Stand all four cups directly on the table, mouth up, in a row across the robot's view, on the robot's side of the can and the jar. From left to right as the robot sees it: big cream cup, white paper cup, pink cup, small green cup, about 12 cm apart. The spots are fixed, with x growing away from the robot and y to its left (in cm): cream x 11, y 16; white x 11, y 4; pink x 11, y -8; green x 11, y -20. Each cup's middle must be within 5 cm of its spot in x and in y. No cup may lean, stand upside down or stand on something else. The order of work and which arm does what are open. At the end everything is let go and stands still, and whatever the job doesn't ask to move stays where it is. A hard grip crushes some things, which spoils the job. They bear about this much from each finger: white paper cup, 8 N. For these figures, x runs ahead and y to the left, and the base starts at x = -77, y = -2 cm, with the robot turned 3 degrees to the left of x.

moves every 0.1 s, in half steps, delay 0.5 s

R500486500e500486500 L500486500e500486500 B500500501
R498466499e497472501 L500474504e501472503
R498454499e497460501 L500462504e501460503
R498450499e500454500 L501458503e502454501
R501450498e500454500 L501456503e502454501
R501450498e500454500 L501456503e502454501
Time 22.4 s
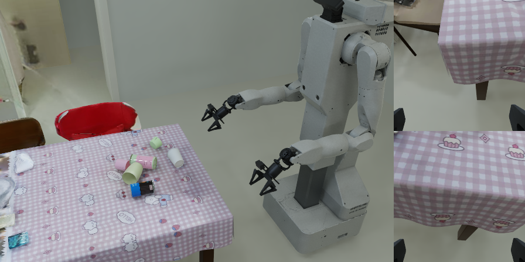C534 R514812718422559477462485591089e658784769 L571812583430560462462514592089e708784651 E500542

R500452500e500454500 L501456503e499454502
R498450499e500454500 L501456503e499454502
R498450499e500452500 L498456504e500454500
R498452499e500452500 L499456502e500454500
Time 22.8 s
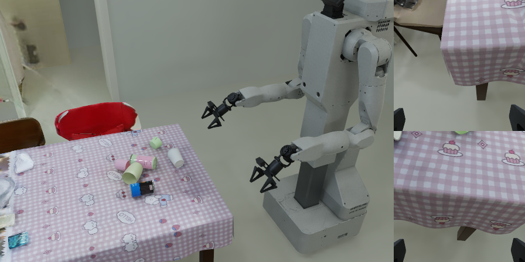C534 R514806718422559477462485591089e658778769 L571806583430560462462514592089e708778651 E500542

R500452500e500452500 L502454501e502454501
R500452500e500454500 L501456503e501454503
R500452500e500454500 L500456504e501454503
R498452499e500454500 L500456504e502454501
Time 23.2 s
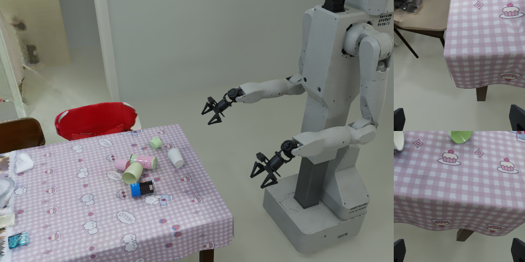C534 R514799718422559477462485591089e658771769 L571799583430560462462514592089e708771651 E500542

R500452500e500454500 L501456503e502454501
R501452498e500454500 L501456503e502454501
R501452498e499454502 L500456504e499454502
R498452499e499454502 L500456504e499454502
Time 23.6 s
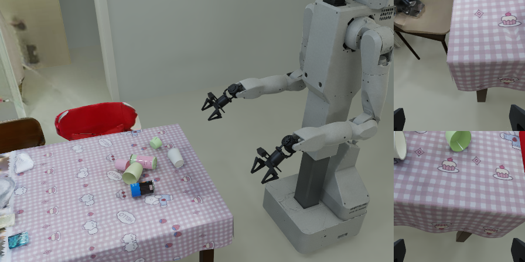C534 R514792718422559477462485591089e658764769 L571792583430560462462514592089e708764651 E500542

R500452500e500452500 L498456504e500454500
R500452500e500452500 L499456502e500452500
R500452500e500454500 L501454503e502454501
R500460500e500462500 L500462504e501462503
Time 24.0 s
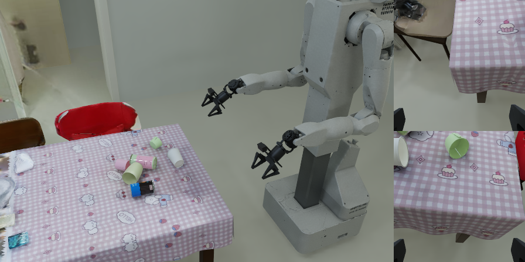C534 R514785718422559477462485591089e658757769 L571785583430560462462514592089e708757651 E500542

R500474500e500476500 L500478504e501476503
R500488500e500486500 L499492502e501486503
Re500490500 Le502490501
Re500490500 Le501490503
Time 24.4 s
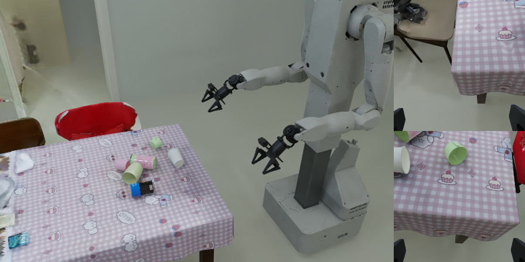C534 R514778718422559477462485591089e658751769 L571778583430560462462514592089e708751651 E500542

Re500490500 Le501490503
R500496500 L503500503
hold
hold
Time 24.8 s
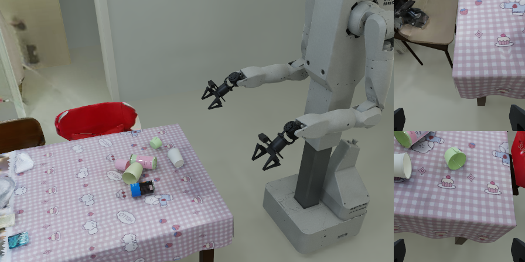C534 R514775718422558477462485591089e658749769 L571775583429560462462514592089e707748650 E500542

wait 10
B505500500
B510500500
B515499500
B518499500
B520499500
B520499500
B520499500
B520499500
B520498500
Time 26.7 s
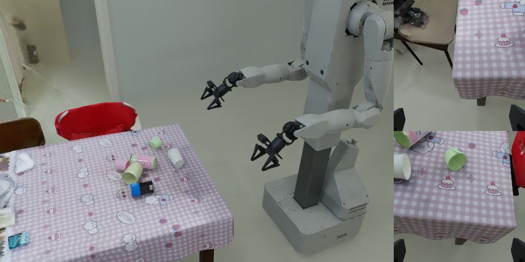C534 R512775717422558477462485591089e656749768 L569775582429560462462514592089e705748650 E500542

B520498500
B520498500
B520498500
B520498500
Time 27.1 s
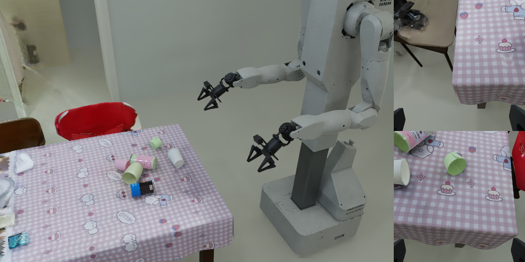C534 R507775715422558477462485591089e651749766 L564775580429560462462514592089e701748648 E500542

B520498500
B520498500
B520497500
B520497500
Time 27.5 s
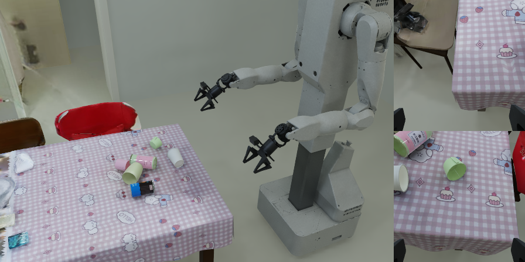C534 R503775714422558477462485591089e647749764 L559775579429560462462514592089e696748646 E500542

B520497500
B520498500
B520498500
B520498500
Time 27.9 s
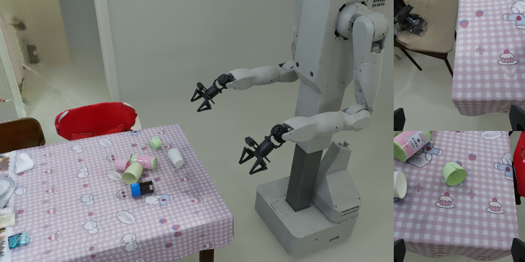C534 R498775712422558477462485591089e642749762 L555775577429560462462514592089e691748644 E500542

B520498500
B520498500
B520498500
B520497500
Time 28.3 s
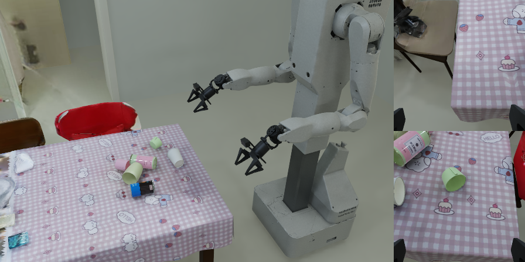C534 R493775710422558477462485591089e637749760 L550775575429560462462514592089e686748642 E500542

B520497500
B520497500
B520498500
B520498500
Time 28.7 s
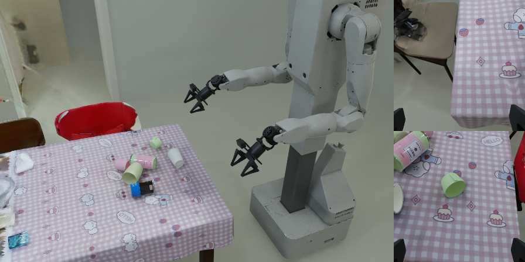C534 R488775708422558477462485591089e632749759 L545775573429560462462514592089e681748640 E500542

B520498500
B520498500
B520497500
B520497500
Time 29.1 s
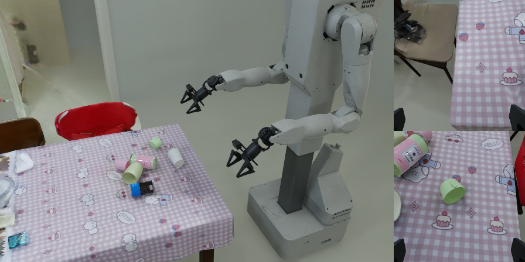C534 R483775706422558477462485591089e627749757 L540775572429560462462514592089e677748639 E500542

B520497500
B520498500
B520498500
B520498500
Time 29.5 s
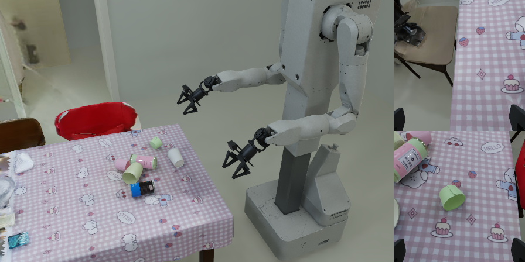C534 R479775705422558477462485591089e623749755 L535775570429560462462514592089e672748637 E500542

B520498500
B520498500
B520498500
B520497500
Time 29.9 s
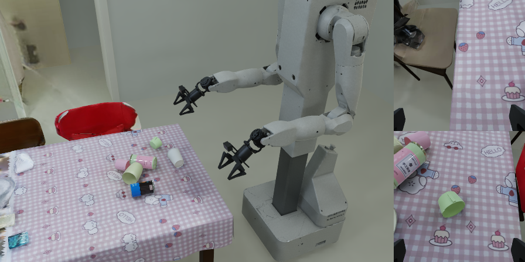C534 R474775703422558477462485591089e618749753 L531775568429560462462514592089e667748635 E500542

B520497500
B519497500
B520498500
B520498500
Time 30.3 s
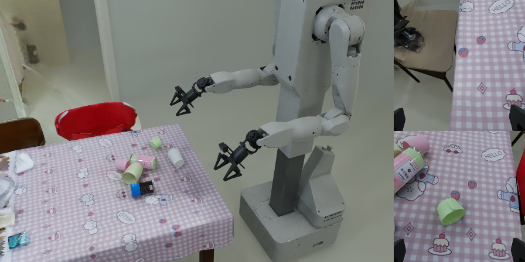C534 R469775701422558477462485591089e613749751 L526775566429560462462514592089e662748633 E500542

B520498500
B520498500
B520498500
B520498500
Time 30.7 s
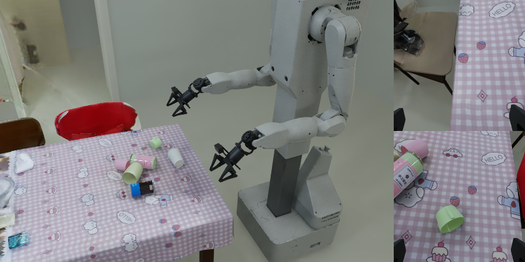C534 R464775699422558477462485591089e608749750 L521775564429560462462514592089e658748632 E500542

B520497500
B520497500
B520497500
B520498500
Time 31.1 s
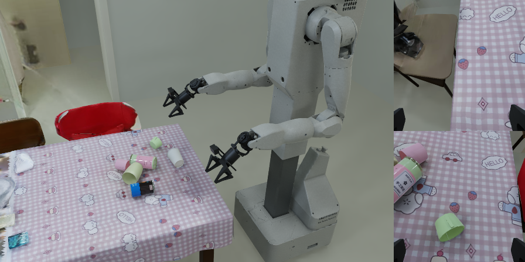C534 R460775697422558477462485591089e604749748 L516775563429560462462514592089e653748630 E500542

B520498500
B520498500
B520498500
B520497500
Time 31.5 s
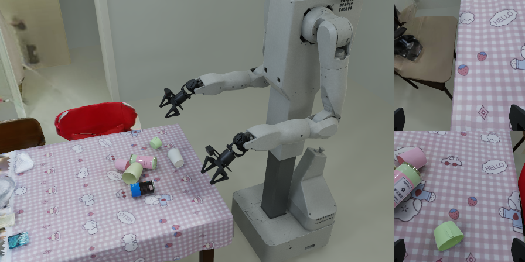C534 R455775696422558477462485591089e599749746 L512775561429560462462514592089e648748628 E500542

B520497500
B520497500
B520498500
B520498500
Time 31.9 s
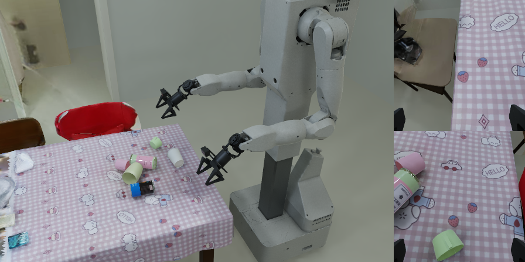C534 R450775694422558477462485591089e594749744 L507775559429560462462514592089e643748626 E500542

B520498500
B520498500
B520498500
B520498500
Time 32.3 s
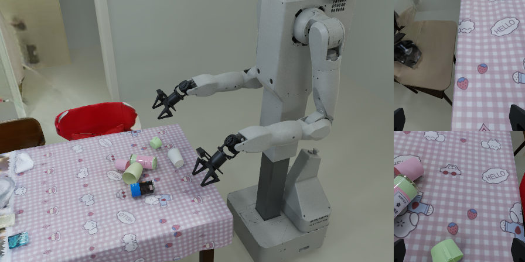C534 R445775692422558477462485591089e589749743 L502775557429560462462514592089e638748625 E500542

B520498500
B520497500
B520497500
B520497500
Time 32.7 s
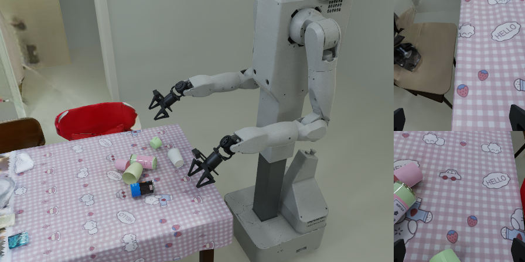C534 R441775690422558477462485591089e584749741 L497775555429560462462514592089e634748623 E500542

B520498500
B520498500
B520498500
B520498500
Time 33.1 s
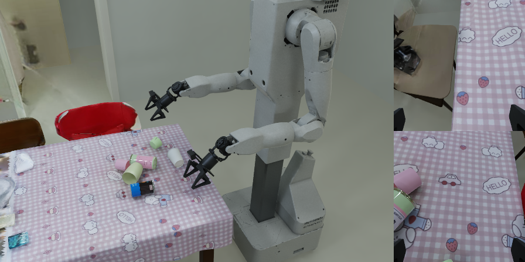C534 R436775689422558477462485591089e580749739 L492775554429560462462514592089e629748621 E500542

B520497500
B520497500
B520497500
B520498500
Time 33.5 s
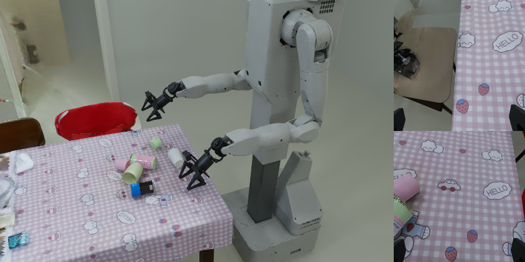C534 R431775687422558477462485591089e575749737 L488775552429560462462514592089e624748619 E500542

B520498500
B520498500
B520498500
B520498500
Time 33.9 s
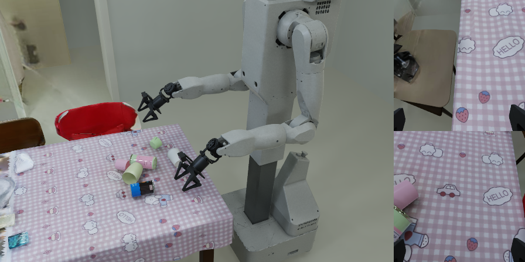C534 R426775685422558477462485591089e570749736 L483775550429560462462514592089e619748617 E500542

B520498500
B520497500
B520497500
B520497500
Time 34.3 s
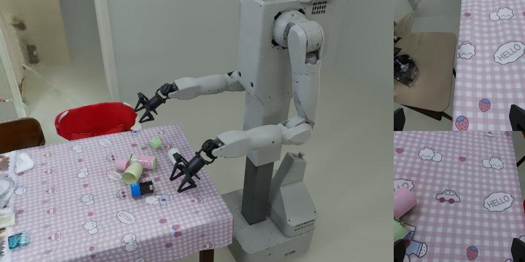C534 R421775683422558477462485591089e565749734 L478775548429560462462514592089e615748616 E500542

B520498500
B520498500
B520498500
B520498500
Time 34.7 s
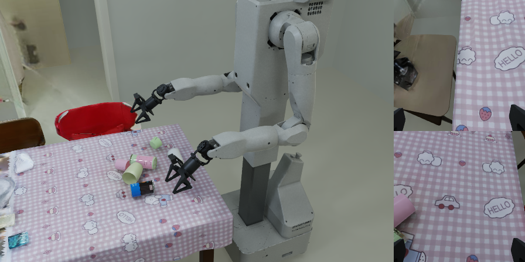C534 R417775682422558477462485591089e561749732 L473775547429560462462514592089e610748614 E500542

B520498500
B519497500
B519497500
B520497500
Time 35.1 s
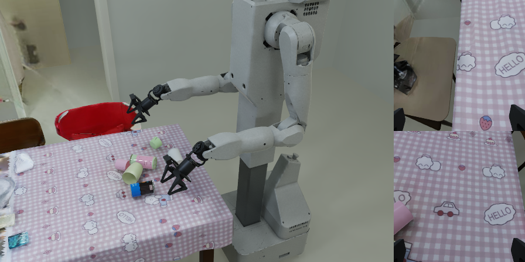C534 R412775680422558477462485591089e556749730 L469775545429560462462514592089e605748612 E500542

B520498500
B520498500
B520498500
B520498500
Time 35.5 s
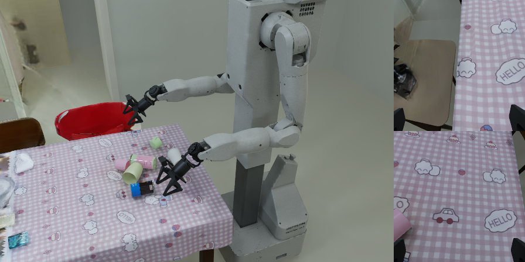C534 R407775678422558477462485591089e551749728 L464775543429560462462514592089e600748610 E500542

B520498500
B520498500
B520497500
B520497500
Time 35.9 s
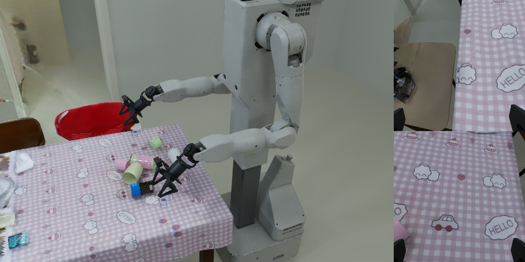C534 R402775676422558477462485591089e546749727 L459775541429560462462514592089e596748609 E500542

B520497500
B520498500
B520498500
B520498500
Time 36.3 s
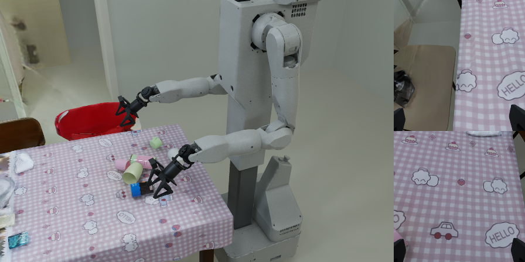C534 R398775674422558477462485591089e542749725 L454775539429560462462514592089e591748607 E500542

B520498500
B515498500
B510498500
B505498500
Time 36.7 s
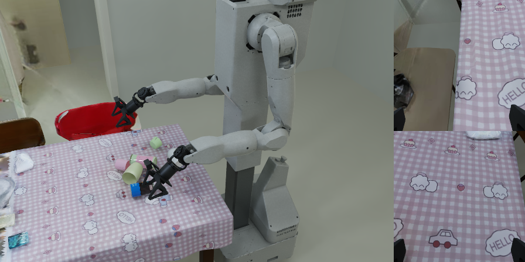C534 R393775673422558477462485591089e537749723 L450775538429560462462514592089e586748605 E500542

hold
hold
hold
E500619
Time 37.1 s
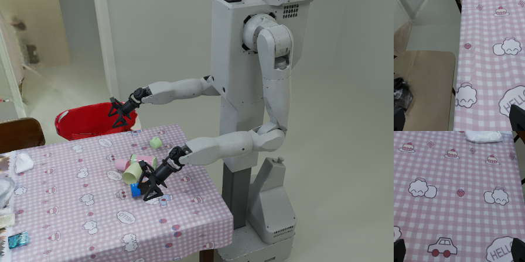C534 R389775671422558477462485591089e533749722 L445775536429560462462514592089e582748604 E500542

E500619
E500579
E500519
hold
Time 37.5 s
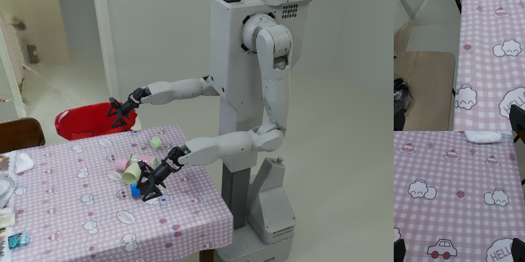C534 R388775671422558477462485591089e532749721 L445775536429560462462514592089e582748603 E500548

hold
R503500493507498505500
R506504485514494508500
R517516466527482518500
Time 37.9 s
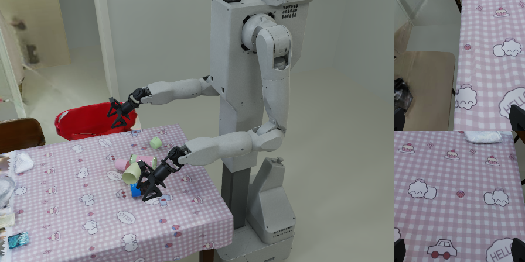C534 R388775671422558477462485591089e532749722 L445775536429560462462514592089e582748603 E500566

R525528456536472524500
R538548445539460525500
R541554439540452523500
R541554433546452515500
R538554429550454506500
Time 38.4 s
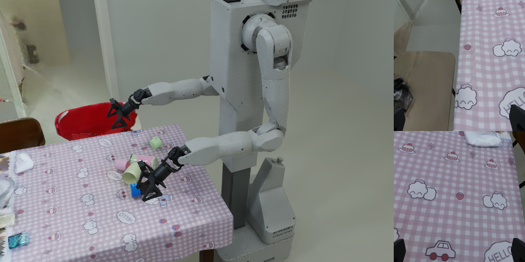C534 R389774666419555477458475587089e532748725 L445775536429560462462514592089e582748603 E500566

R527538429546462484500
R518528436543470464500
R509516447536480450500
R504510450533486442500
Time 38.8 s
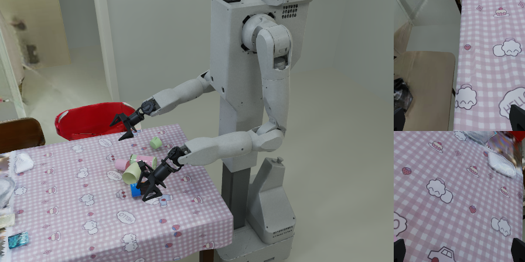C534 R400787652421551467440446559089e527746735 L445775536429560462462514592089e582748603 E500566

R507516457530492433500e369462439
R511518457527494425500e402476396
R516516452522498420500e436488358
R522514442517502418500e449488338
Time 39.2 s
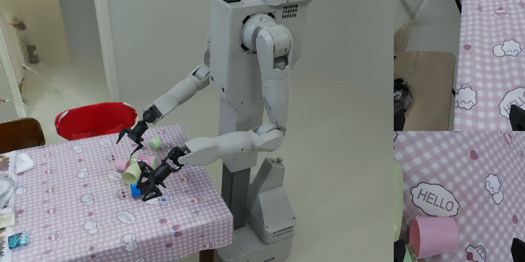C534 R410796637443575467418450527089e512743737 L445775536429560462462514592089e582748603 E500566

R535518432511504416500e446478339
R539520432509506415500e435462349
R529512441506506433500e442462378
R512500451503506456500e455464410
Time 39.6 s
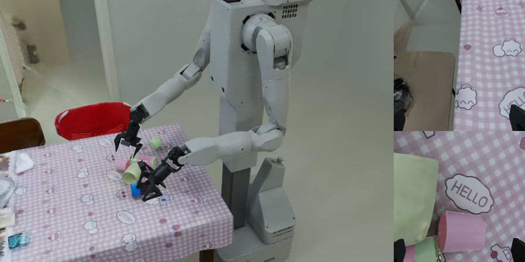C534 R411800634474594478404478517089e496739726 L445775536429560462462514592089e582748603 E500566

R494492474501504483500
R495494491
R502502505
R506506507
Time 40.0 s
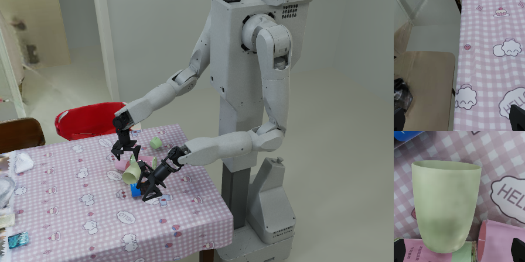C534 R419806626520597485405523519089e489737708 L445775536429560462462514592089e581748603 E500566

R502502505
hold
hold
hold
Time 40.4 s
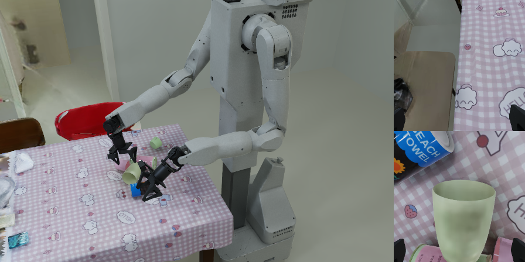C534 R417804621526595484406529521089e484734698 L445775536429560462462514592089e581748603 E500566

hold
hold
hold
R502510510507498499500
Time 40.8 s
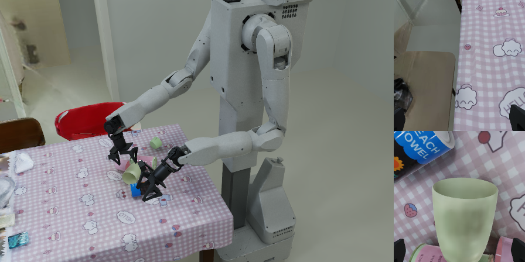C534 R417804622526595484407529521089e484734699 L445775536429560462462514592089e581748603 E500566

R505522519514496497500
R510546524523494497500
R515558517526494494500
R508546506517496496500
R512530486
R513524484e524502464
R514530493e525504467
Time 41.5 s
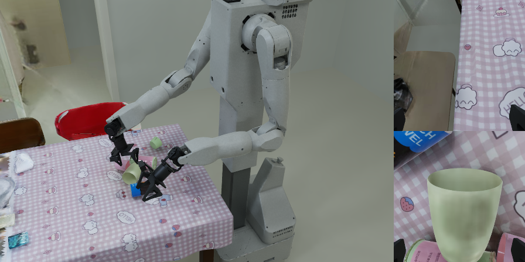C534 R419811626529595493407530521089e484733697 L445775536429560462462514592089e581748603 E500566

R516530492
R524532490
R516520494500500500480
R506504496499500502480
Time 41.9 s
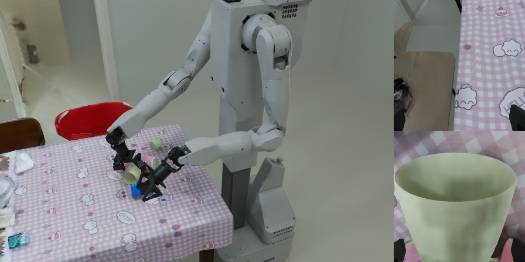C534 R420819627530595501407529522089e483731691 L445775536429560462462514592089e581748603 E500566

R502496496499500502490
hold
R499496497500500500495
R499496497500500500495
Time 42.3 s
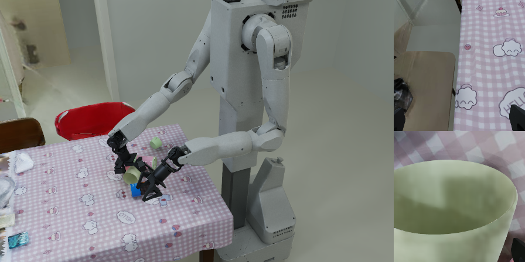C534 R423824626531595501407530522080e485732687 L445775536429560462462514592089e581748603 E500566

R490490487500500500506
R482486480
R480478481
R480466476
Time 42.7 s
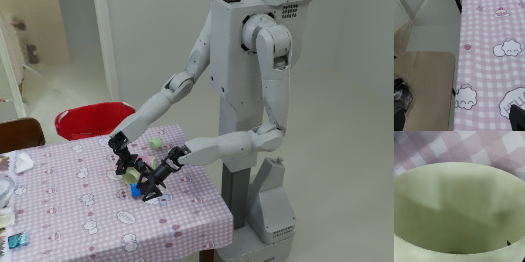C534 R423824626530595501407529522075e485731686 L445775536429560462462514592089e581748603 E500566

R487444484488494502500
R492426488480490502500
R499406497464482504500e534536575
R504402510452476506500e541540582
R540428504442472504500
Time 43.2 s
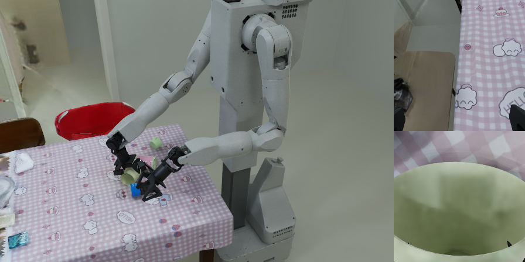C534 R420822625531595501407530523075e484730686 L445775536429560462462514592089e581748603 E500566

R568450487436470502500
R597482469436470497500
R617502460439470496500e583534535
R624506452440472492500e576526525
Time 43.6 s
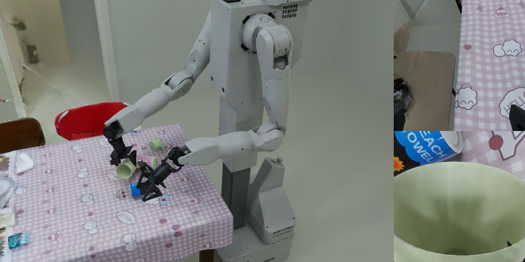C534 R418803620528594482405529505075e488734694 L445775536429560462462514592089e581748603 E500566

R623504456441472490500
R621504460444472488500
R623502454445472486500
R628502448451470484500e536504487
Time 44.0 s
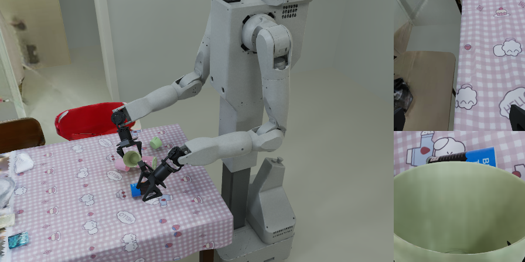C534 R432797616535578449407524473075e501742705 L445775536429560462462514592089e582748603 E500566

R632500445455470483500e523500486
R631508451465468485500
R623512454469470487500
R608536454476472490500
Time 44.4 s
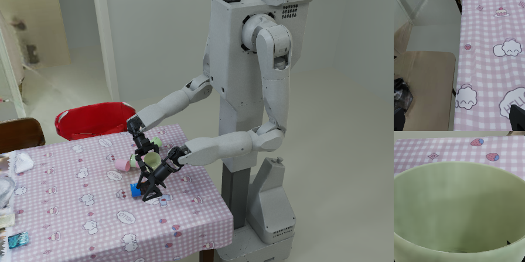C534 R456798608552551431416514447075e513746706 L445775536429560462462514592089e582748603 E500566

R594558453482476492500e469484450
R556550465492488494500e459484470
R514534482
R482516501
